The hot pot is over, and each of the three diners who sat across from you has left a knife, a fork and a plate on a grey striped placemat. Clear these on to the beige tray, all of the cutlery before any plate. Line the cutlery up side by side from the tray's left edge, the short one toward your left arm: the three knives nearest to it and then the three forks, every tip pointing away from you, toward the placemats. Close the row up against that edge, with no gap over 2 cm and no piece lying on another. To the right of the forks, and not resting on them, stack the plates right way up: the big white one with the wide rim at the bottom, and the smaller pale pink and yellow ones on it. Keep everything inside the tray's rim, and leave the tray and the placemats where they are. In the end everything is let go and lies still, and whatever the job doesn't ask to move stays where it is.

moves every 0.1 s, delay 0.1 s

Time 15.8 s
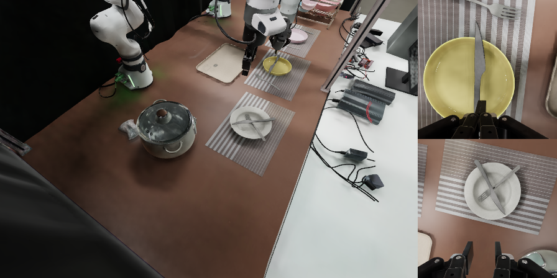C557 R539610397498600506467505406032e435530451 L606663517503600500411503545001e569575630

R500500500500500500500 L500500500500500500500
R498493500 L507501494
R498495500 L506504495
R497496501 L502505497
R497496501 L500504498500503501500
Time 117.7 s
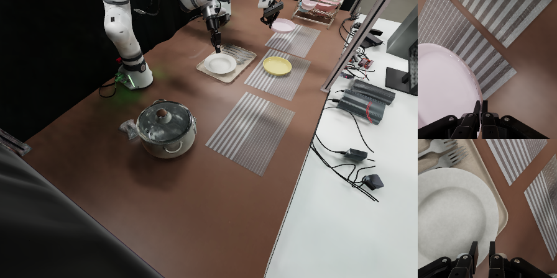C557 R518658508522578441525437427018e433526489 L611661590535593508408536482005e553525670

R503497467509507506500 L457494492499510499496
R504497469510507505500 L457494491499510499496
R506498470510507505500 L457494491499510499496
R509498473510507504500 L457494490499510499496
R511497475510507504500 L458494489498509499496
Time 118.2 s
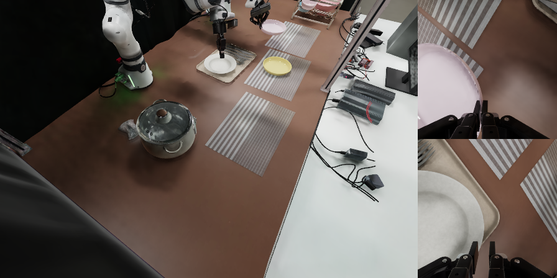C557 R523658494513585448518447417018e433526484 L593661588535593504407536494005e547523673

R516497478510507504500 L458494487498509499496
R520497481510507504500 L458494485498509499496
R524499485510507504500 L458494483498509499496
R527502488510507504500 L459494480498509499496
R530505493511507504500 L460494477498509499496
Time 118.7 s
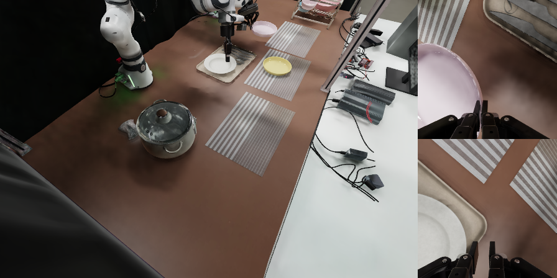C557 R531656484506590457508457410018e435526479 L576661584535594499407535505005e542522674

R533507496511507504500 L461494475498509499496
R535508500511506503500 L462494472499509499496
R536508503511506503500 L463494469499509499496
R536507506511507503500 L464495464499509499496
R537507509511507503500 L465497461500509499496
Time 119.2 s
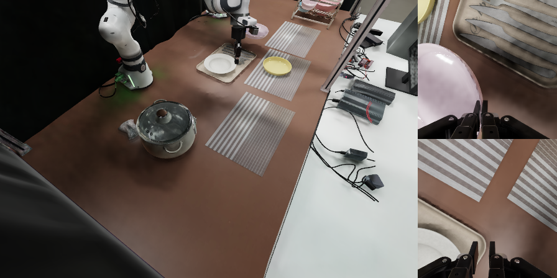C557 R544656480502595468497468405018e443530476 L560660578535593493408536517005e540522672

R536506511511507503500 L466499458500508499496
R535506512511507504500 L466501456501508499496
R533505513511507504500 L467501454501508499496
R533505514511507504500 L467502452501508500496
R533505514511506504500 L468502451501508500496
